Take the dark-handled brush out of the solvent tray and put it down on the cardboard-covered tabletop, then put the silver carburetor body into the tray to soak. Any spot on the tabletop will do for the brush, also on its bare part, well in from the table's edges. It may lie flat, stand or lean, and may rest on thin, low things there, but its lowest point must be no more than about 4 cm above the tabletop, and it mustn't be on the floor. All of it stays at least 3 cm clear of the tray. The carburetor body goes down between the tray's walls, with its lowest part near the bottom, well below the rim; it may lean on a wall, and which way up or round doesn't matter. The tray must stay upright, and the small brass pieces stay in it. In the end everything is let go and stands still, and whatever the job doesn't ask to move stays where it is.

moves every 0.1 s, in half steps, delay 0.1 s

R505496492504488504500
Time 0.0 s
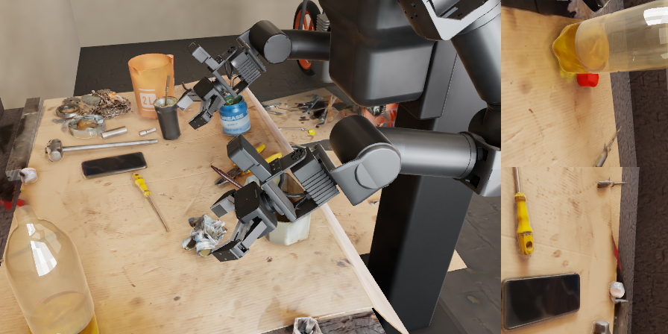C535 R451641508424557468462501593107e572599552 L476639398417555492491502600107e604600417

R509492483508478505500
R514492477513468507500e472482580
R516488473515464509500e464476587
R518490475517462509494
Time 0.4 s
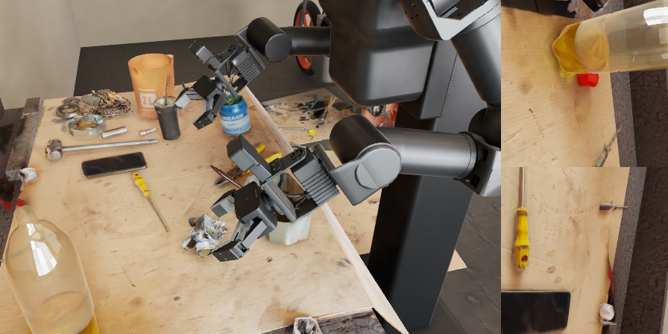C535 R452639505428556460448494585107e568597561 L476639398417555492491502600107e604600417

R518490471515462509494
R516490473515464509493
R516488473515464509500
R516486471515462511500
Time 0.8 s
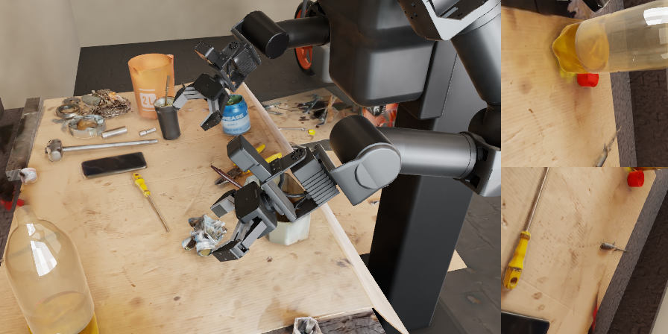C535 R456637500436557448429482568101e561592574 L476639398417555492491502600107e604600417

R516486471515462511500
R518488473515462509495
R516488473515464509500
R514488473515464511494
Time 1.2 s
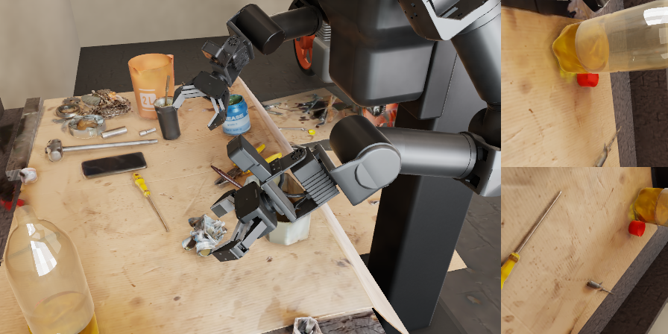C535 R459635494447559439416470545097e552587583 L476639398417555492491502600107e604600417

R516486471515462511500
R516488473515462509500
R514488475515464509500
R514488475515464511495
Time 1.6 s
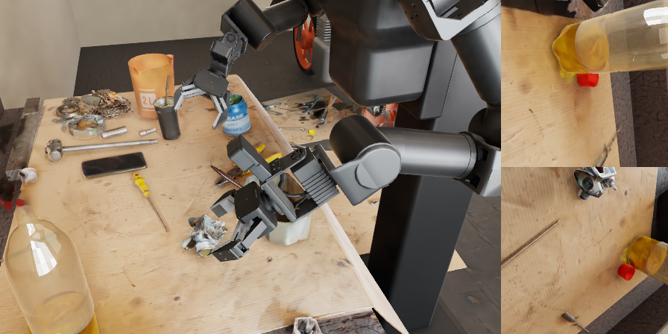C535 R463632489460562433410461518093e541583588 L476639398417555492491502600107e604600417

R514490475515464511495
R514490475515464509494
R512490475515464509500
R510490475515464511500
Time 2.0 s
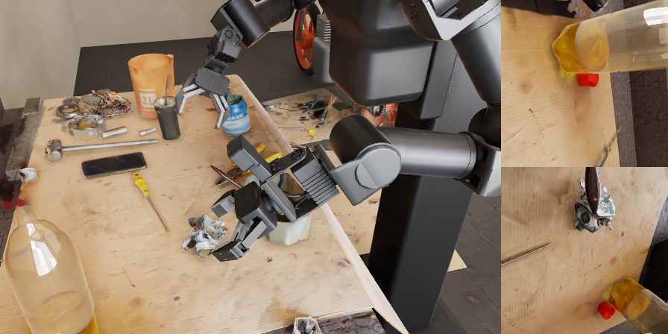C535 R466630484473567431411455490088e531580590 L476639398417555492491502600107e604600417

R512490475515464511500
R512490475515464511500
R510490473515464511500
R510492473515464511493
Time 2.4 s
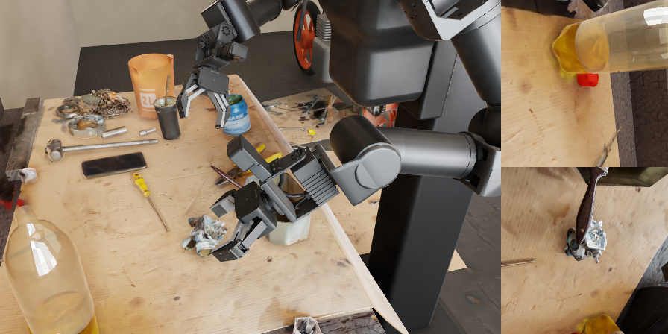C535 R469629479486573433421452463087e522579588 L476639398417555492491502600107e604600417

R512490473513464509493
R512490473513464509493
R510492473515464511500
R510492471513464511500
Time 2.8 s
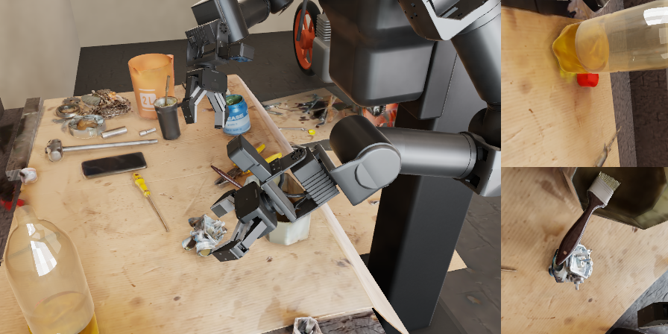C535 R473628474498580440437452439080e513580584 L476639398417555492491502600107e604600417

R510490471513464509500
R510492473515464509495
R510490471513464511495
R512492471513464511494
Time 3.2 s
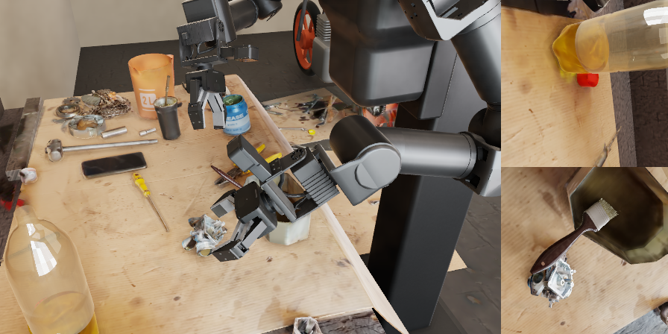C535 R475626469507586449458456420077e505582576 L476639398417555492491502600107e604600417

R512492473513464511500
R512492471513464511500
R510492473515466509500
R505494482508480505500
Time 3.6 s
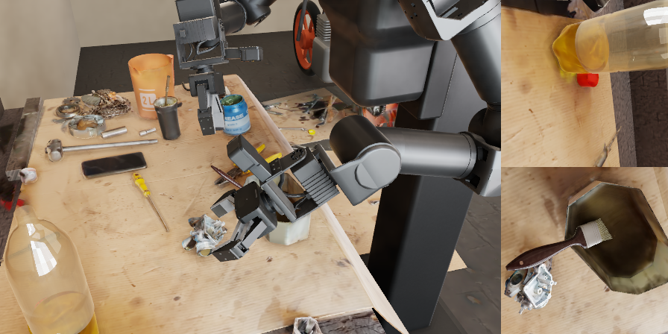C535 R478625465513591460483463409072e497583567 L476639398417555492491502600107e604600417

R505494484506482506495
R509498485508478505495
R509494481508478505500
R505496490504486504500
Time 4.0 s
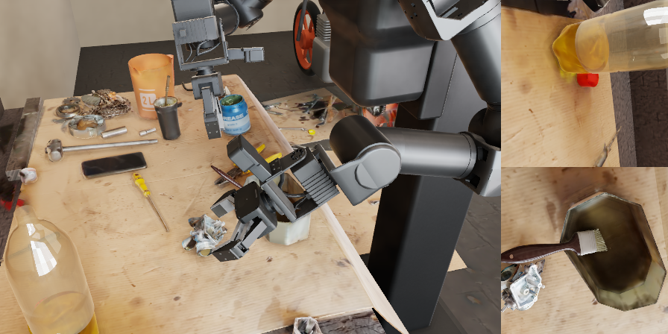C535 R480624462514594468498468405068e492583561 L476639398417555492491502600107e604600417

R505496490504486504500
R507498489506484504500e472480478
R507496485506482504500e466476474
R503496488506484506500
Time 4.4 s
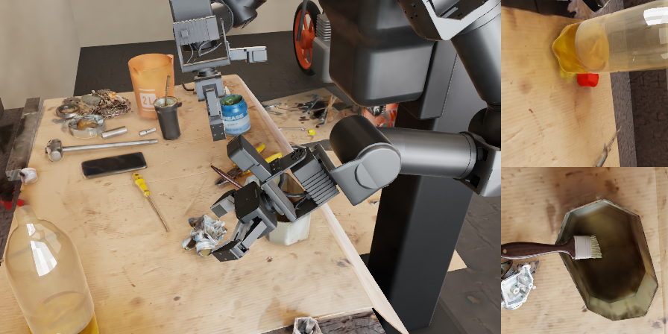C535 R481624460515595473509472405068e488581556 L476639398417555492491502600107e604600417

R501498492504492504500
hold
hold
hold
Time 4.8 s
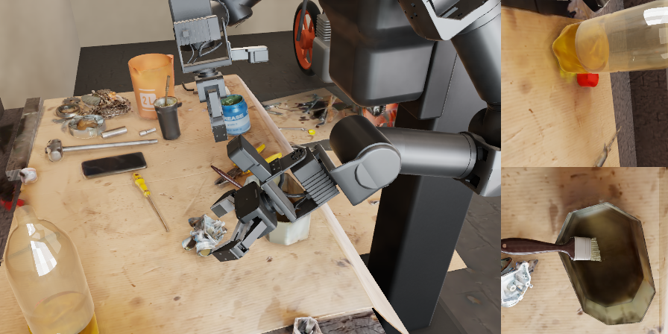C535 R482623458515596476515474405068e485579554 L476639398417555492491502600107e604600417

R502518498 L501504508507500491500
R504534496498498500500 L501508514513498481500
R510544493496498500493 L495500516516496477500
R510548493496500500493 L493498521520496474500e434526479
R511552491498500500491 L491496521522496474500e422526478
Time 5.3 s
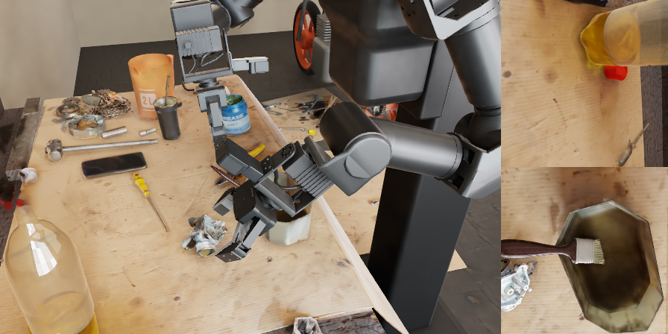C535 R481630457514596475516473405065e487581553 L478643402427568498489492599107e597603417

R511556491498500500494 L491498511518498475500
R511550489498500498492 L489498515518496475500
R511546491498500498495 L489500519520496472500
R509536489498500500493 L491500515520496472500e429496409
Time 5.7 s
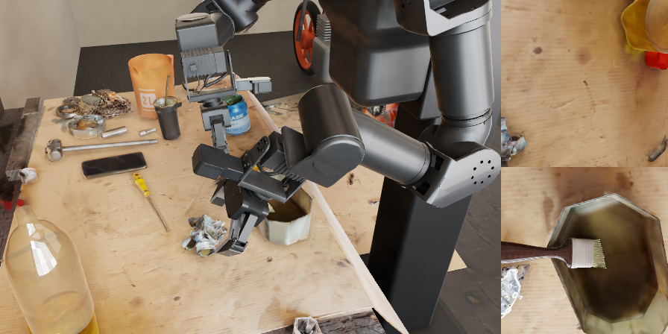C535 R483640456513596474516472405055e489584552 L478644407442581507486481597107e582607414

R509532491500500498495 L503508508523496464500e432488397
R507524491500500498494 L507508510529494458500e421486409
R508522493 L507506510531492454500e425478403
R508520493498498500495 L507506512534492449500e430470395
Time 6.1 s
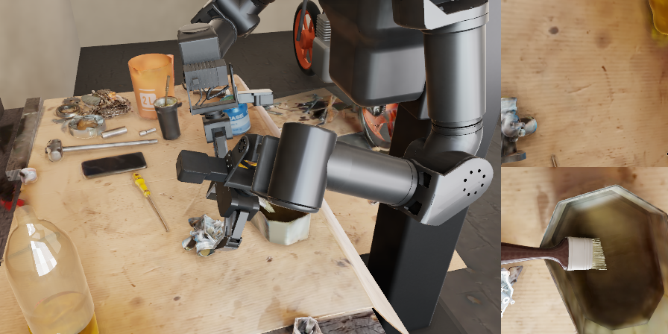C535 R483645454513596474515472405049e490585551 L478646412453587516482473594107e573606404

R508520493 L509510511532494448500e434462392
R504512496500500498460 L510512499521496460500e454470423
R504504496500500498460 L505512488505498480500e477482462
R504500498500500498466 L500504494
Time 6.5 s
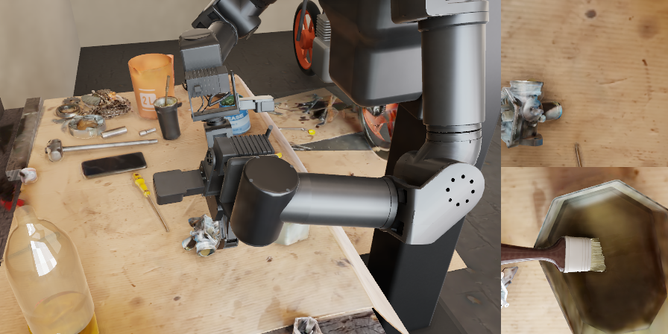C535 R484648453513595473516471405027e490586550 L479647415474592530471463588107e565602390

R502500500500500500483
R502502500500500500483
R502502500500500500483
R502472500498510494490
R502442500497520488490
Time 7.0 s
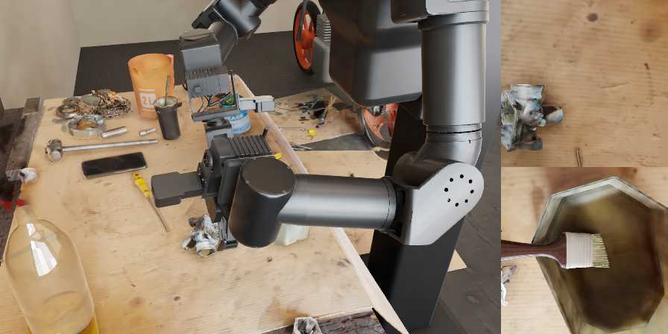C535 R485648453514595473514471405018e490586550 L479647415475592530470464588107e564602389

R494428504495526484490
R492434507495526484490 Le507482463
R493454509497520490490 Le509476453
R493466513497520490490 L503502492
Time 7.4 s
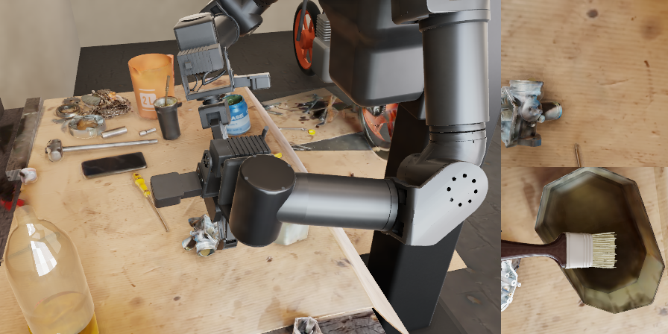C535 R484635454519593468496468405018e492586554 L479647415475592530470463588107e565600387

R491472517497520488490
R487476517499518490490 Le504482470
R491482513500512494490 Le505478464
R493486511498510494490 L504500496
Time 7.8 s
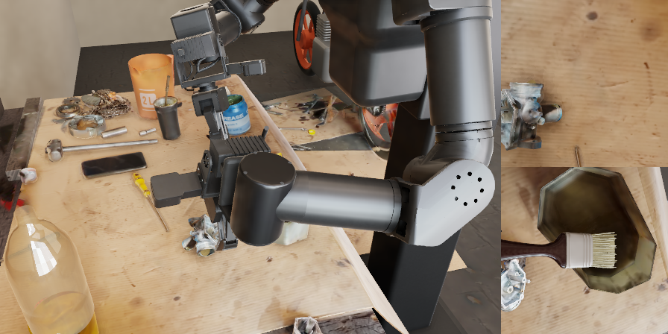C535 R483630456521591465482468407018e493585558 L479647414475592530470463588107e565598383

R493488511498512494490
R493488511500512494490
R495486508498510494490
R493486509498510494490 Le501488480
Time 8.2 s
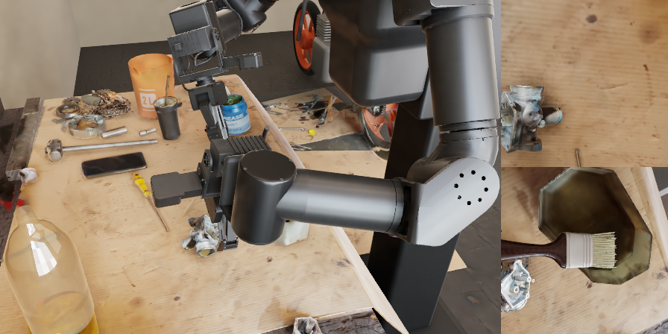C535 R482628458522590462474468409018e494585560 L479647414475592529470464588107e566597381

R493488511500510496490 Le501488480
R494492506
R498496502
hold
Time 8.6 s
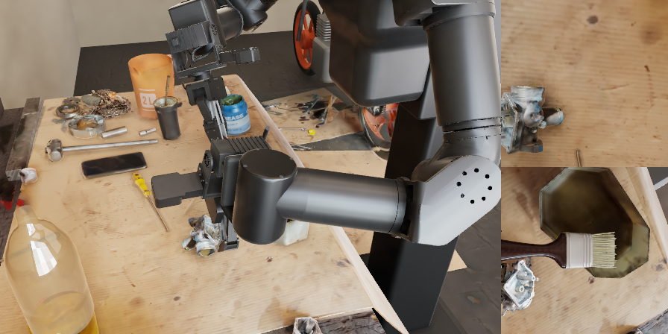C535 R481626459523589461469468410018e495585562 L479647414475592529470464588107e566596379

hold
hold
hold
hold
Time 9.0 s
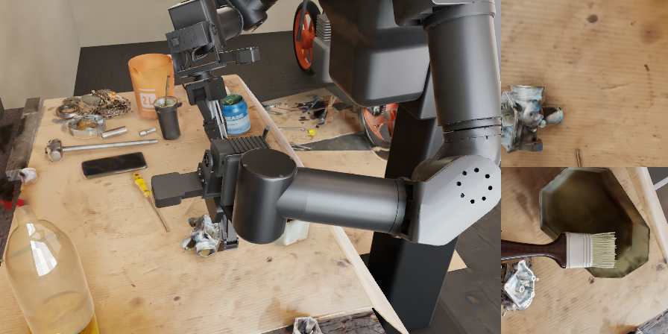C535 R481626459522589461469468410018e495585562 L479647414475592529470464588107e566596378

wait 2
R493510515498510494490
R486518527495522490490
R481528537495532486490
R481530539495534484490
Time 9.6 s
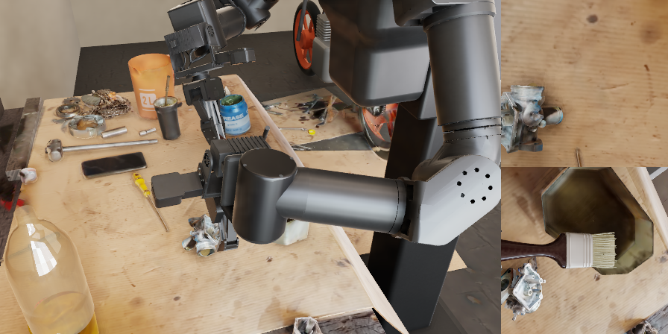C535 R479628463523587457458468415018e498585566 L479647414475592529470464588107e566595378

R479532544495536484490
R479530544495536484490
R479530544495534484490
R479530542495536486490 Le499492488
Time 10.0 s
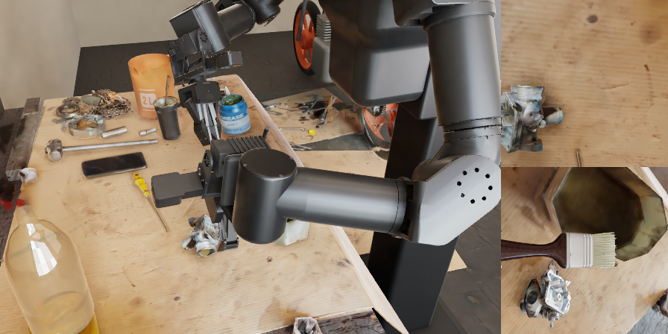C535 R475633470520583448435471429018e505584574 L479647414475592529470464588107e566595378

R477534544495536486490 Le499490488
R481534545495536484490
R477534546497536484490
R477532546497536484490
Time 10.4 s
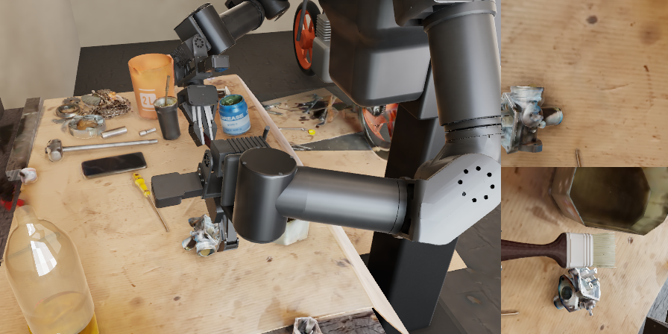C535 R471639478515578440417477449018e512583581 L479647414475592529470464588107e566594377

R477532544495536484490
R477534546495536484490
R477536546495536484490
R477536546495536486490
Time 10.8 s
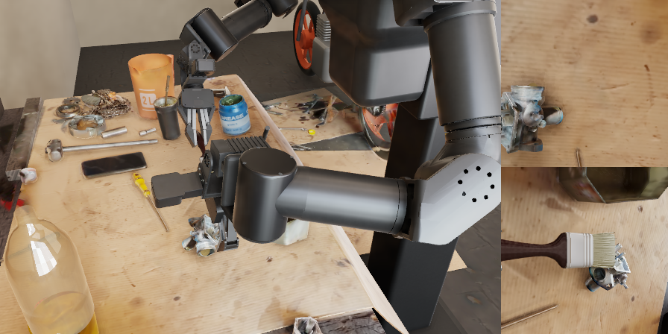C535 R466645487508574434405486473018e518582584 L479647414475592529470464588107e566595377

R481546539497536486490 L492514523502500500500
R484556535497536484490 L483526543504500502500
R490564523495534484490 L480540558
R491568517495530486490 L480544556504500500500
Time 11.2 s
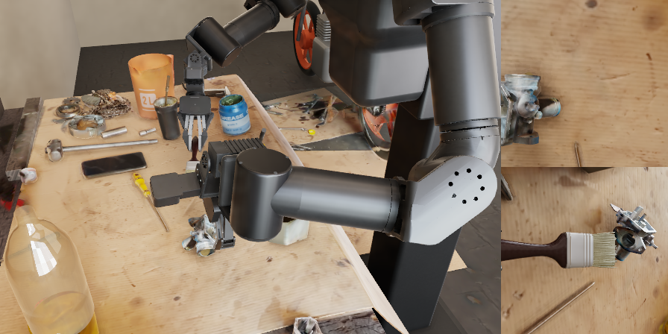C535 R462654494498572431400495497018e524584585 L477650419474592530471463588107e564596380

R497554508497522490490 L483536547506500500500
R496542506498518494490 L484540535
R494536504498514496490e517522481 L484546525
R496534504498512496490 L488544525
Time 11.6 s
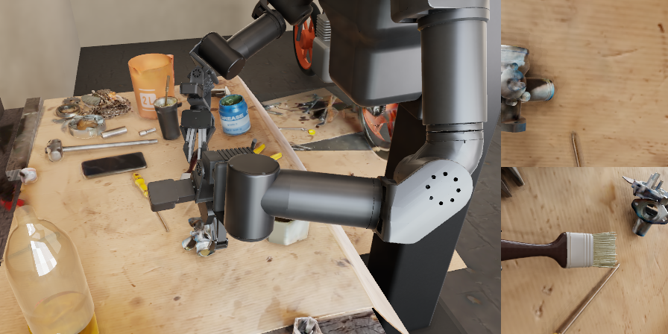C535 R461664496493571430401502513018e528588582 L473659427474591533471460587107e561600386

R498522500498508496490 L491532519
R498518500 L493526513
R496514498 L493524509
R498512498 L495522508
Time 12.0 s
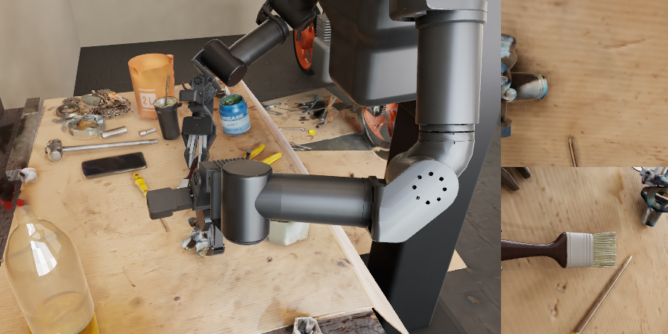C535 R461669497491570430402505517018e529591579 L471665430474591533471460587107e559601389

R500510498 L497518508
R498510498 L496516506
R498508496 L496514506
R498508496 L496514506
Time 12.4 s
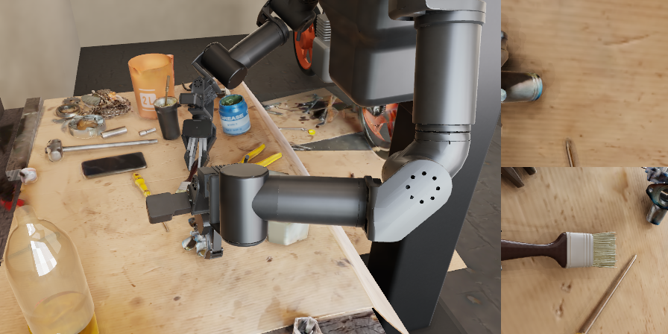C535 R461671497491570430402505517018e529591578 L471669432474591533471460587107e557601390

R500508496 L496514506
R500506498500500502529 L498510504500500500460
R500502498500500502529 L498504502500500500460
R498502498500500500525 L500502500500500500460
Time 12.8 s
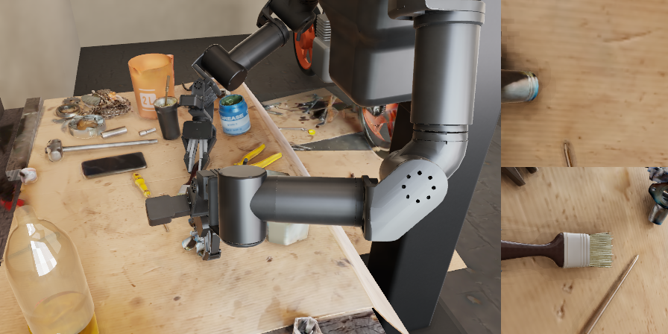C535 R461672497491570429402504517029e529592578 L470670432474591533471460587089e557602391

R498502498500500500509 L500502500500500500460
L500500500500500500460
L500500500500500500460
L500502500500500500460
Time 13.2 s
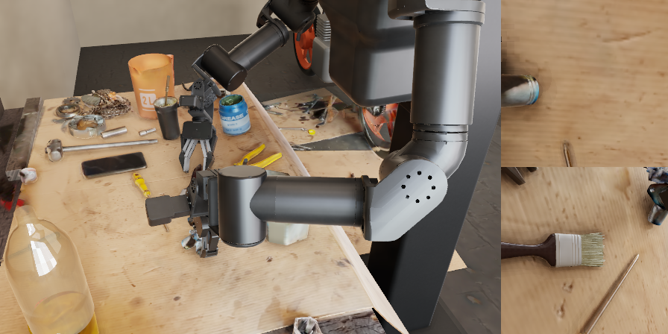C535 R461672497491570429402505517046e529592578 L470671433474591533471460587076e557602391

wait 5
R502466502500498500510 L508472503502494494490
R504430504500494500510 L514444505501488490490
R509400507498486502520 L517416515505482490490
R517390507496480502515 L523406516505478488490
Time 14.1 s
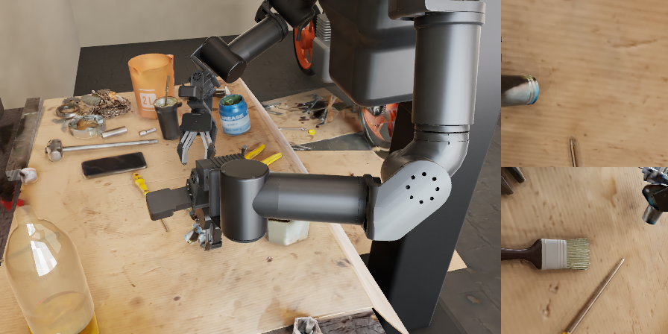C535 R461663496493570429401504514056e529589581 L472664433478592531463462585076e559602392

R523404506496470502520 L542414523505474488490
R526418504496464502513 L556424530505474486490
R522434504496466502518 L569452537507478485490e562500496
R516440503496470504512 L569470537507482489490e561492482
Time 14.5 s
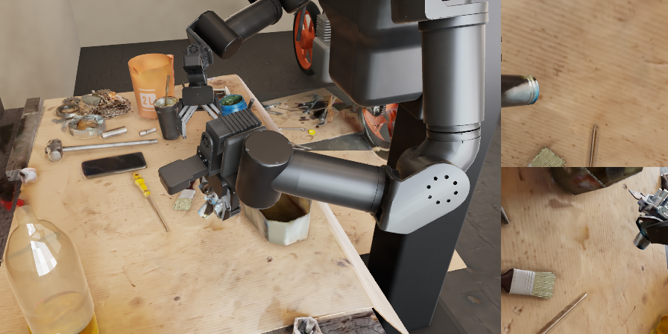C535 R467645497508567427400504492079e526580589 L481648437482594530444465575076e568605397

R514454503498476502508 L566486525501488490490
R516452501498474502512 L566488529503488490490
R516452501496474502511 L564488531503486490490e549486478
R514454501496476502508 L564490527503488490490e542482473
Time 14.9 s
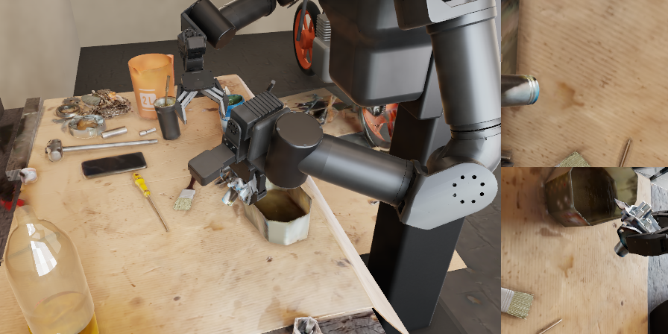C535 R470635497521566428404502474093e522576591 L493644442485594530433468567076e578604395

R510472501498486500500 L541494517502494494490
R508478501498488500509 L531494514502494496490
R510480501500488500509 L529492514502494496490e514486477
R506480502500490502507 L531492518502494496490e510484467
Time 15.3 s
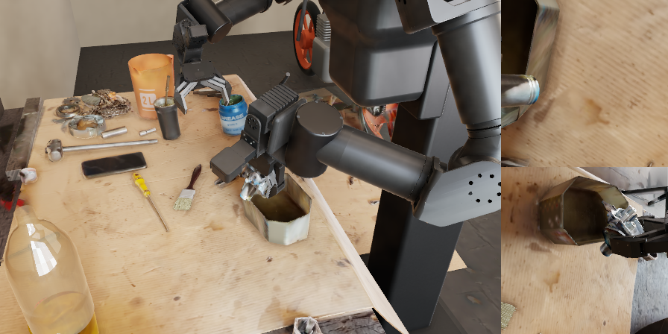C535 R473629497529565429407501463102e520575591 L501643446488595530427471562076e584601392

R506484502500492500500 L527494510500496496490
R506488502500492500500 L519494511
R506488502498492500500 L517496509502498498490e500488476
R506488502500494500500 L517494509e494484466
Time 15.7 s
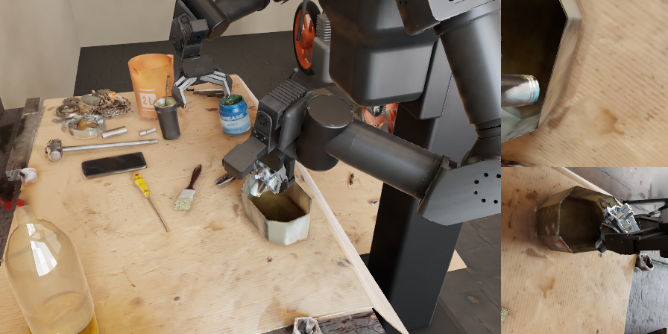C535 R474626497532565431409500458107e519574591 L506643448490595531424472559076e586599389

R504490504500496500500 L514494505500498500490
R506490502500494500500 L513494507500498500490
R504492502 L513496507e492490478
R502494502 L506496506e488490477
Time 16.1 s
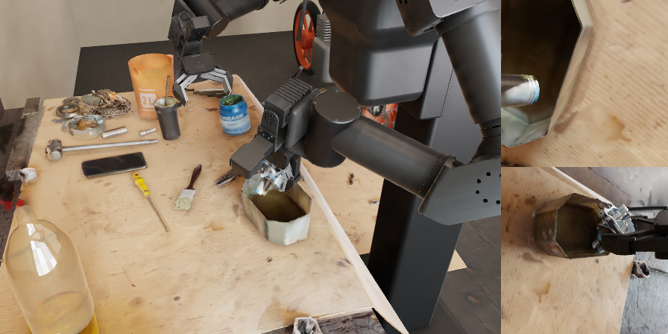C535 R474625497534564431411499455107e518573592 L508643449490595531423473557076e586597385

R502498502 L500494500
L498494500
L500496502
L500496502
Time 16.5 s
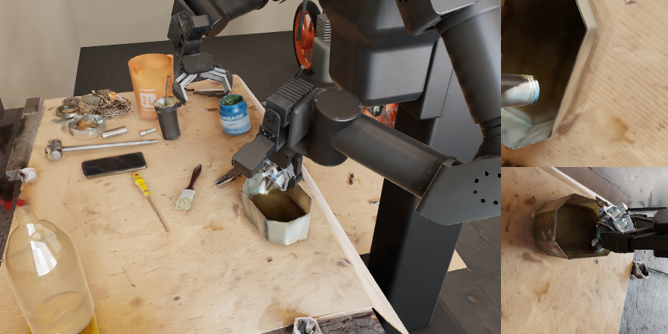C535 R474624497534564432411499455107e518573592 L509642449490595530423473558076e585596383

hold
hold
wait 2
L498510500
L498520500
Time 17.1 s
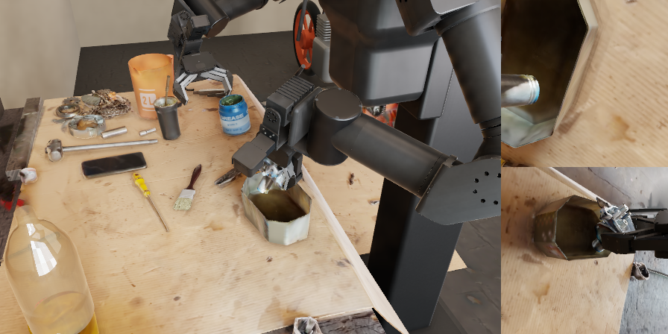C535 R475624497535564432411499454107e518573592 L509642449490595531423473558076e585596383

L500538498
L500546498e487492483
L504552498e485492481
L502554496
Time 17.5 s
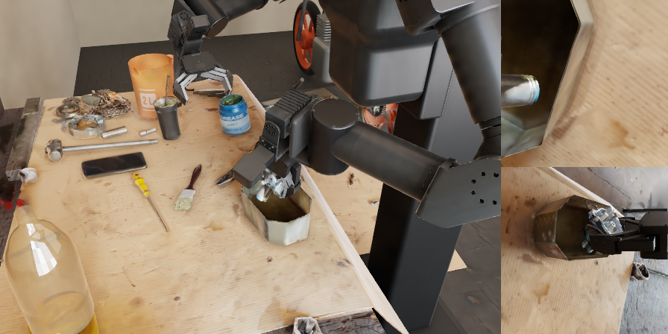C535 R475624497535564432411500454107e518573592 L508649450489594531423472557076e584596382

L500552496
L502548498
L500538500
L502530500
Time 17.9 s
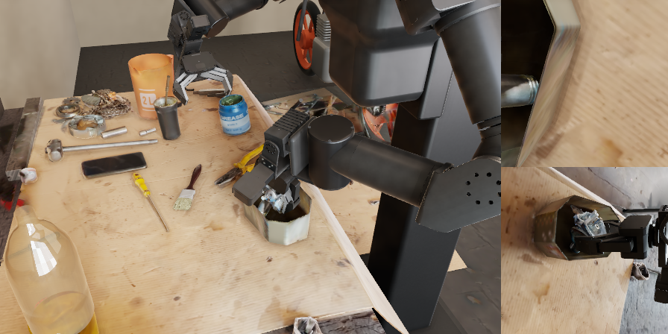C535 R475624497535564432411500454107e518573592 L509659449490595531423473558076e583596381

L500524500
L500524500e490500495
L500516500500498498514e490498495
L500506498500500498514
